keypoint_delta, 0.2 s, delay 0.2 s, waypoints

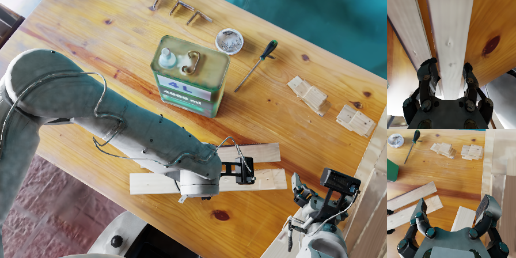R 309 745 62, 28 59 76, 93 3 -36, 120. L 39 843 75, 12 99 0, 3 0 -100, 57. Camera 878, 0 97 26, 100 0 0

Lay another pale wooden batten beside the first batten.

L503504498500500521501500479
